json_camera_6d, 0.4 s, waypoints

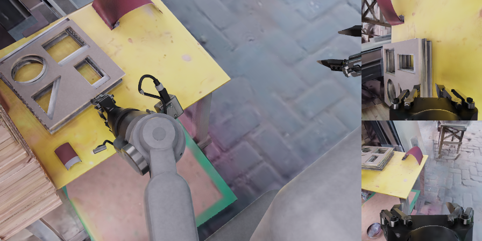R 300 -147 953, -65 -15 74, 59 -71 37, 88. L -185 -31 1051, -49 -23 84, 43 77 46, 30. Camera 1335, 0 -44 -90
{"right": {"position": [0.300, -0.147, 0.953], "rotation": [-0.470, -0.684, -0.558, 0.593, -0.713, 0.374], "gripper": 0.088}, "left": {"position": [-0.185, -0.031, 1.051], "rotation": [0.754, -0.592, 0.283, 0.432, 0.773, 0.465], "gripper": 0.030}}

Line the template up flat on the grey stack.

{"right": {"position": [0.300, -0.147, 0.953], "rotation": [-0.470, -0.684, -0.558, 0.593, -0.713, 0.374], "gripper": 0.088}, "left": {"position": [-0.199, -0.044, 1.057], "rotation": [0.754, -0.592, 0.286, 0.435, 0.775, 0.458], "gripper": 0.030}}
